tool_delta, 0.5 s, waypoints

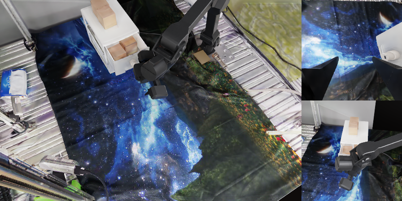R -6 730 445, -44 90 0, -29 -14 95, 86. Camera 895, 2 89 45, 100 -3 0

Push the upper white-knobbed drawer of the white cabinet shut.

R496524516500500500500
